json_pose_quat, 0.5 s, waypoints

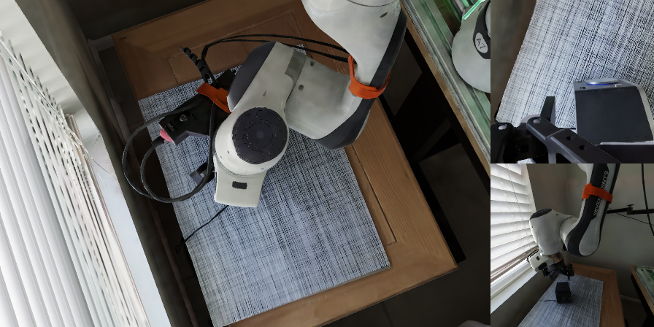R 480 -30 129, 4 -21 -98, -97 -26 2, 87. Camera 590 267 1369, -10 -21 -97, -91 41 1
{"arm": {"position": [0.480, -0.030, 0.129], "rotation": [0.073, 0.790, -0.603, 0.082], "gripper": 0.087}}

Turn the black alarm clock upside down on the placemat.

{"arm": {"position": [0.472, -0.023, 0.129], "rotation": [0.187, 0.750, -0.590, 0.234]}}
